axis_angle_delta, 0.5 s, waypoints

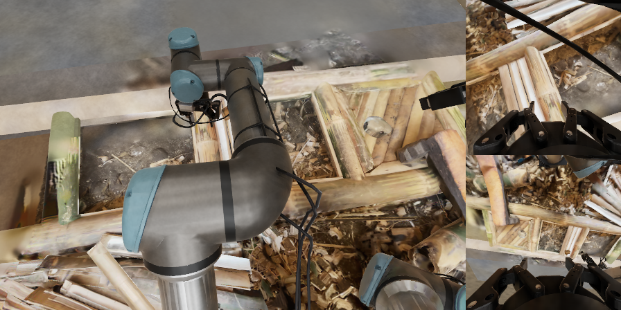R 372 -272 592, 48 -2 -88, 3 100 -1, 88. L 745 118 223, -14 -2 -99, 55 83 -10, 65. Camera 169 238 1041, 45 -18 -87, -37 -93 0

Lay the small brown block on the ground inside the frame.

left position: 4.5 -8.5 -0.9; rotation: -0.04 -0.17 -0.99 43.3; gripper: 6.5
